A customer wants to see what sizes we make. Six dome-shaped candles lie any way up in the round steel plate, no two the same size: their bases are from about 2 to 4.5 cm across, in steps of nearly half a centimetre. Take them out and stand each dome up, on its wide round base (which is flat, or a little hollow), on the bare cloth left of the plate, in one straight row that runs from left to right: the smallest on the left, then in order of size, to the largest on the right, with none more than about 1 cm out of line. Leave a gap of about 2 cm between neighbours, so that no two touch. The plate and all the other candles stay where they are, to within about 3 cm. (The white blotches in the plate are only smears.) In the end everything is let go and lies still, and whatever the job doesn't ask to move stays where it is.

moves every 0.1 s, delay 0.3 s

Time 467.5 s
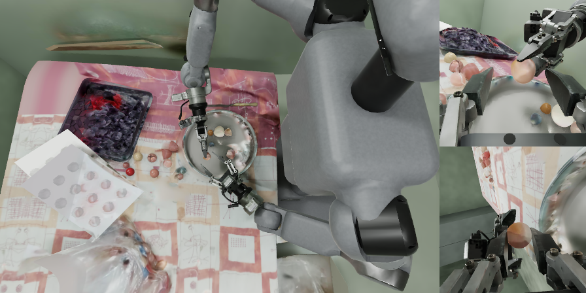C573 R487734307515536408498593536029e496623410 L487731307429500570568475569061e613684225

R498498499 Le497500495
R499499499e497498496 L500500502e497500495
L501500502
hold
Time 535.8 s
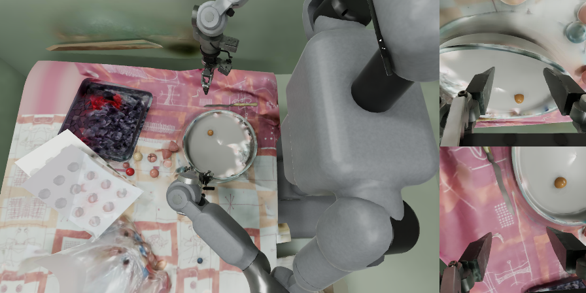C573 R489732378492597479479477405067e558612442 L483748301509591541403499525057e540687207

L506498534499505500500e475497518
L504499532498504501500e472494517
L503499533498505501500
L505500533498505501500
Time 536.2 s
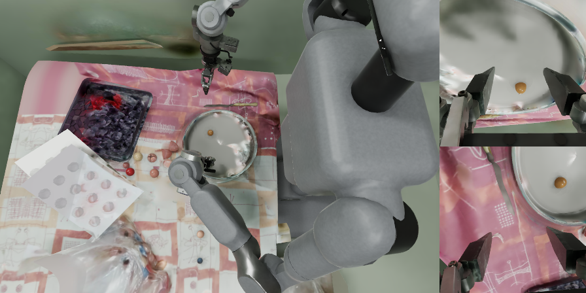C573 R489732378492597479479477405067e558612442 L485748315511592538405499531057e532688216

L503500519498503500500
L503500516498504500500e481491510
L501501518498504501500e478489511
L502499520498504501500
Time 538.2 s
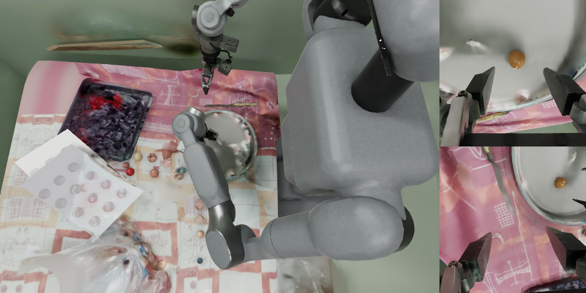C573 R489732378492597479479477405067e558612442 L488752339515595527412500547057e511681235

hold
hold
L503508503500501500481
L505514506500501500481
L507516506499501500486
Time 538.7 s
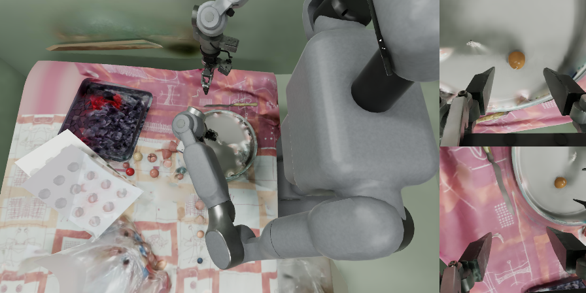C573 R489732378492597479479477405067e558612442 L488752339515595527412500547057e511681235

L505510504500501500495
L503508503
L502508502
L502508503
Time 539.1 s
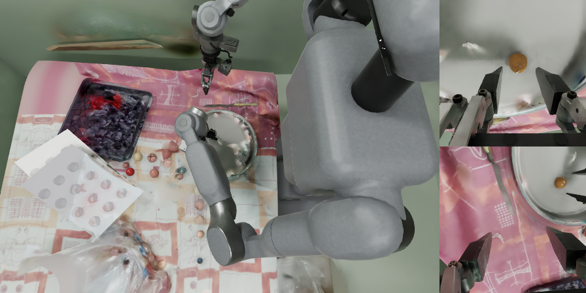C573 R489732378492597479479477405067e558612442 L490757340514595527412500548039e512682237

L502507503
L502507503
L502507502
L503506502
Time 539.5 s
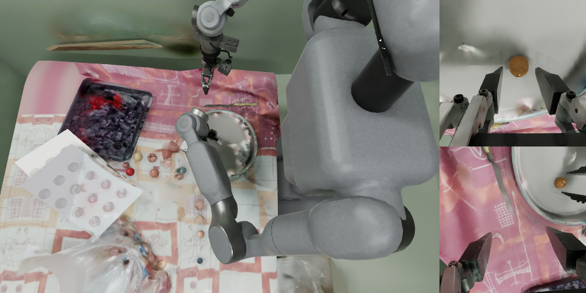C573 R489732378492597479479477405067e558612442 L490759341514595527412499548039e513683237

L502506502
L502503502
L501501501
hold
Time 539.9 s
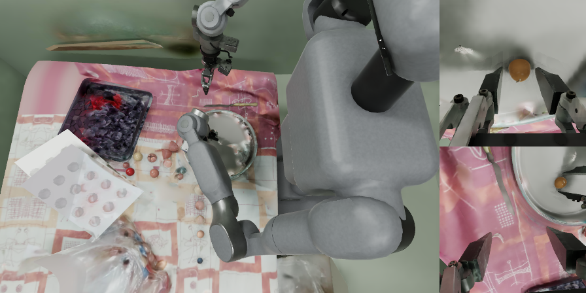C573 R489732378492597479479477405067e558612442 L490762342515595527412500548039e514684238

hold
L501500501500500500462
L501500501500500500462
L501500501500500500473
L501500501500500500477
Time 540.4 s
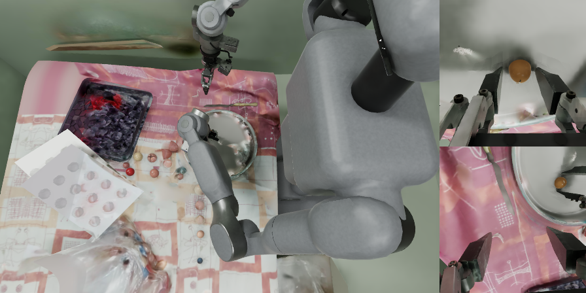C573 R489732378492597479479477405067e558612442 L490762342515595527412500548033e514684239

L501500501500500500477
L501500501500500500477
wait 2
L498479493500500501490
L495458486500499502490
L491455477501497507490
L491462471501496510490
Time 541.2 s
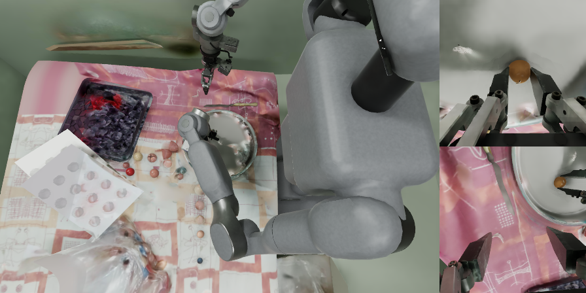C573 R489732378492597479479477405067e558612442 L491761342515595527412500548024e514684237

L498474468501496510490
L498480471501497510490
L500487470501497508490
L500491469501496507490
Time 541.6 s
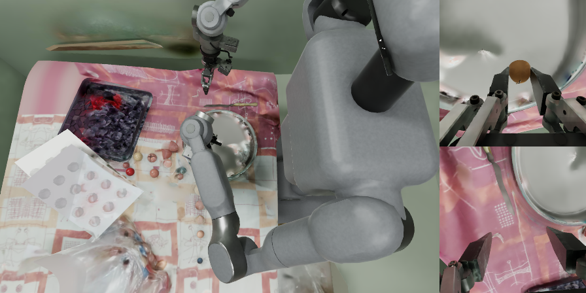C573 R489732378492597479479477405067e558612442 L488747331504596527410492543024e513680225

L499493467502495507490
L500494468502495506490
L498494467502495506490
L498495468502495505490
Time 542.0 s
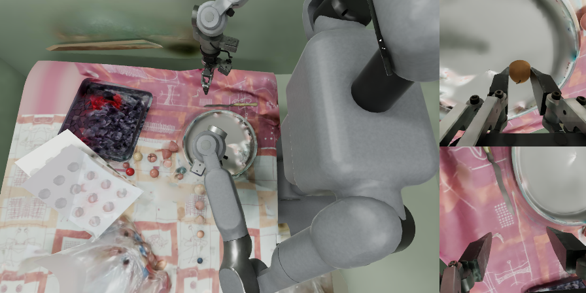C573 R489732378492597479479477405067e558612442 L487742318490596527410480538024e521679212

L498496466502495504490e538500474
L498496467502495504490e542501477
L498498466502494503490
L497498466502495503490
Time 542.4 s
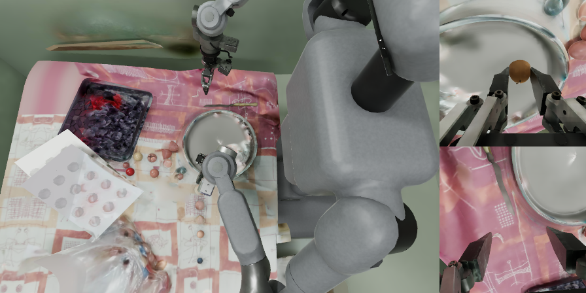C573 R489732378492597479479477405067e558612442 L486741304480594528409472531024e533679199

L497498465502495502490
L497498465502495501490e539495485
L496499465502495500490e540497490
L498500465502494499490
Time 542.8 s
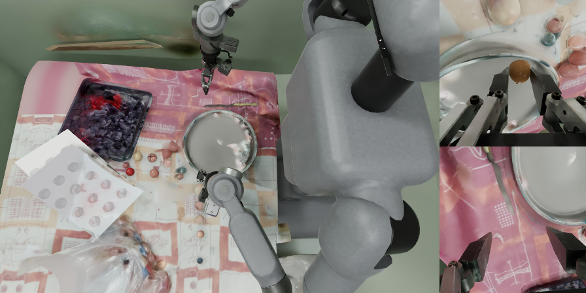C573 R489732378492597479479477405067e558612442 L486740290474592529409467523024e548677190

L496500463501494499490
L496499464501495499490
L495500464501495498490e526491492
L495501463501494498490e527495496
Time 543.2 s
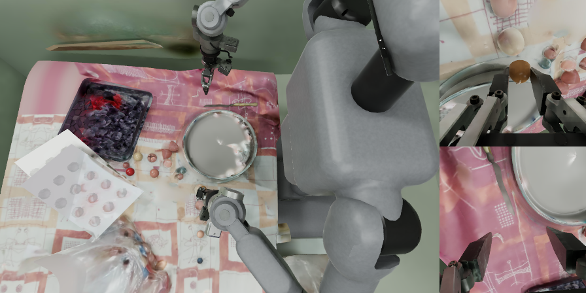C573 R489732378492597479479477405067e558612442 L485740277473591530407467516024e562673184

L495502463502494497490
L496503462501494496490
L494503461500494495490e514497499
L495504463501495494490e514503504
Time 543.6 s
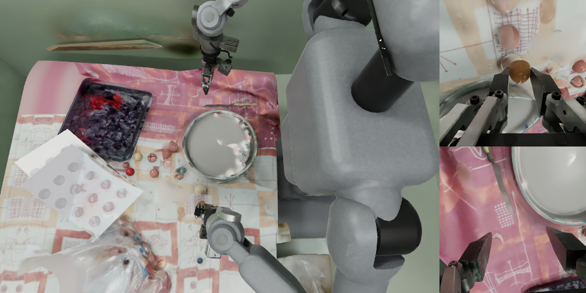C573 R489732378492597479479477405067e558612442 L484740264474591531405470509024e571669180

L494505463501494494490
L495506462500494493490
L496508462500494492490e503505504
L495510463500494493490e501510508
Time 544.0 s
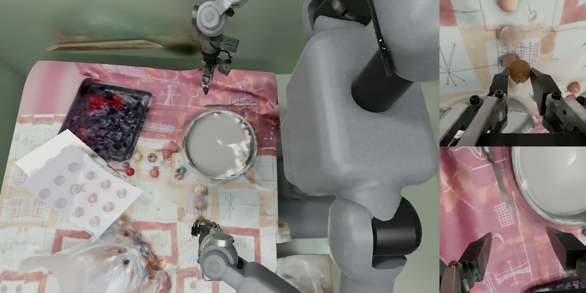C573 R489732378492597479479477405067e558612442 L483742250479593531403477501024e575667179

L495515467501494493490
L496519469501495492490
L496512481500497495490
L497513486500498496490e495509507
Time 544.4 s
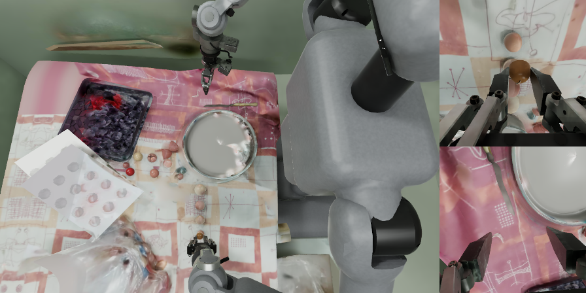C573 R489732378492597479479477405067e558612442 L483746236487594530401488494024e576668180

L499517489500498496490e495511509
L497517486500497496490
L498509491
L499509497
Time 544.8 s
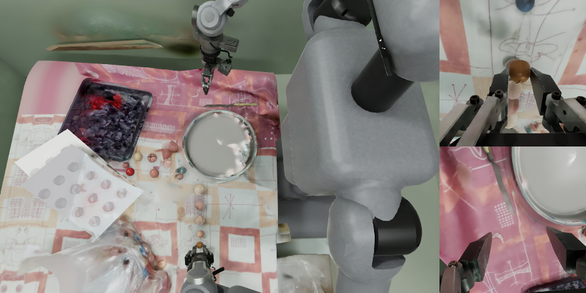C573 R489732378492597479479477405067e558612442 L482752229493595530401496490024e573670182

L499510500
L499510500
L499508499
L499507500
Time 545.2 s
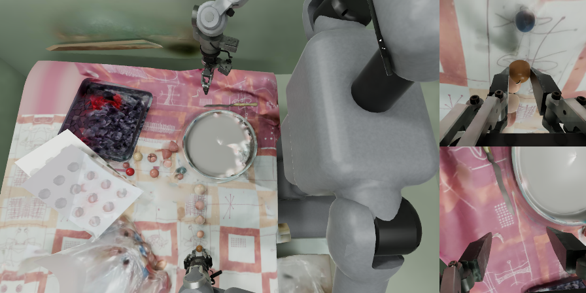C573 R489732378492597479479477405067e558612442 L482757226495595530401499488024e572672183

L499506500
L499506500
L498506499
L499505499e499506505
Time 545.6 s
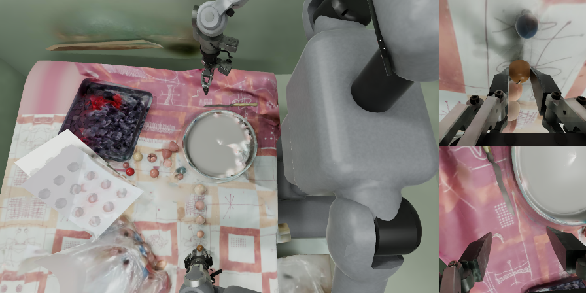C573 R489732378492597479479477405067e558612442 L482760226496595530401499488024e572673184

L499502499e500505505
hold
L499499499
L499500499
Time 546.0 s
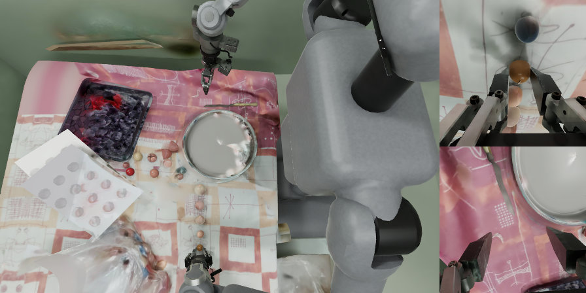C573 R489732378492597479479477405067e558612442 L482762226496595530401499488024e572675185

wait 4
L499499499500500500515
L499499499500499500515
L499499500500499500512
L499500500500500500505
hold
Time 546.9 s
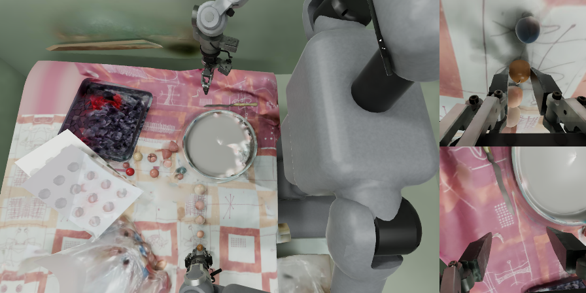C573 R489732378492597479479477405067e558612442 L482762226496595530401499488029e572675186

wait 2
L503479498
L506459496
L514455493
L524463495
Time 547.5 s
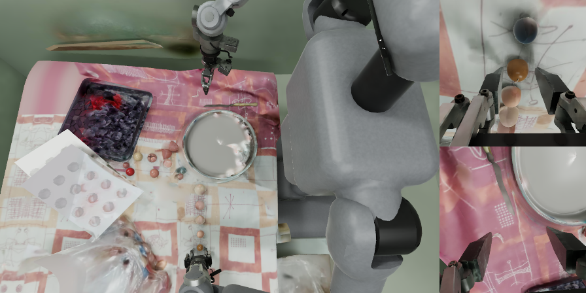C573 R489732378492597479479477405067e558612442 L482761226496595530401500488038e573674185

L530473496
L527477496
L515488498
L504496499e505500501
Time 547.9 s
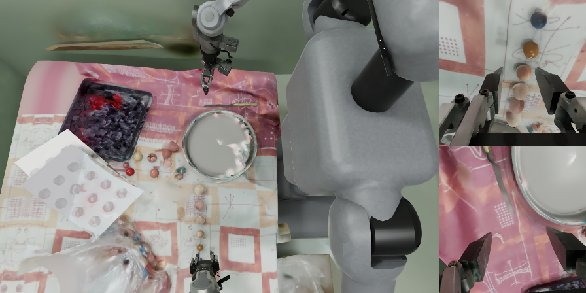C573 R489732378492597479479477405067e558612442 L489746224496595530401499488038e579667180

hold
hold
hold
hold
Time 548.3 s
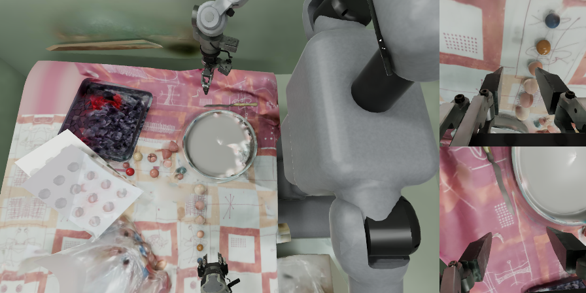C573 R489732378492597479479477405067e558612442 L494742223496595530401499488038e584662178

hold
hold
hold
hold
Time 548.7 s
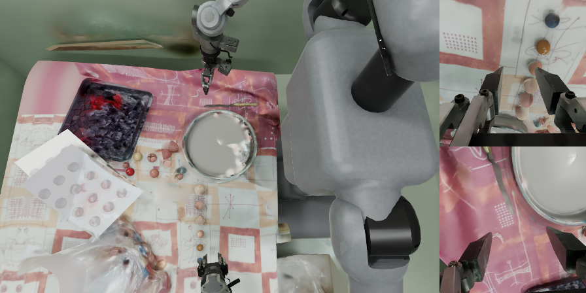C573 R489732378492597479479477405067e558612442 L494742223496595530401499488038e584663178

hold
hold
hold
hold
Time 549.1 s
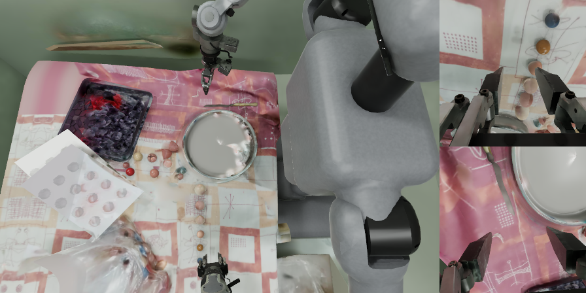C573 R489732378492597479479477405067e558612442 L494742223496595530401499488038e585663178

hold
hold
hold
hold
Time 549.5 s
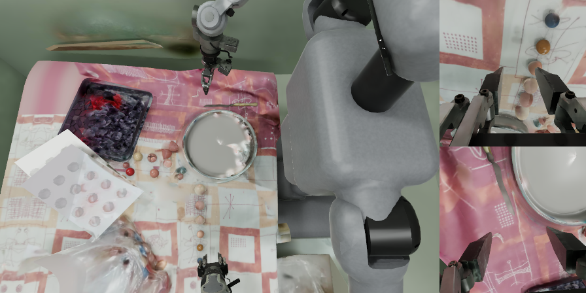C573 R489732378492597479479477405067e558612442 L494742223496595530401499488038e585663178

done
